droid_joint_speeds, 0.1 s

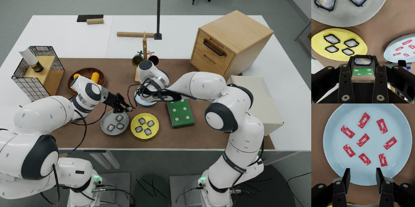R joints 16 22 24 -106 -19 130 41, 516 29 75, 13 2 -99, 22 -98 0, 47. L joints -7 -16 -12 -150 -60 129 -66, 391 151 118, 1 -65 -76, 100 2 -1, 37. Camera -156 -12 1037, 53 -2 -85, -1 -100 2

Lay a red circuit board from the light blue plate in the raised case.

[-0.06, -0.09, 0.05, -0.20, -0.19, 0.18, -0.54, 0.48, 0.00, 0.00, 0.00, 0.00, 0.00, 0.00, 0.00, 1.00]
